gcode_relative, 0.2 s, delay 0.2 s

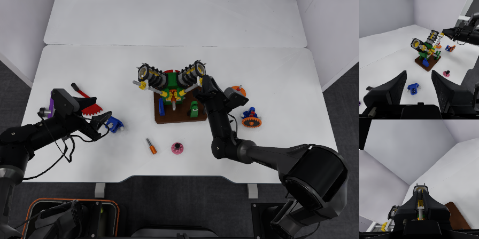R 397 -92 222, 98 18 -3, 11 -70 -70, 10. L 288 225 236, 65 -59 -49, -67 -74 0, 59. Camera -1 3 849, 39 -1 -92, 1 -100 2

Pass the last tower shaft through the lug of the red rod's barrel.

T1 G91 G1 X-0.1 Y1.3 Z-1.3 A0.6 B0.4 C0.0 S24.8
T2 G91 G1 X0.0 Y0.0 Z0.0 A0.0 B0.0 C0.0 S60.0
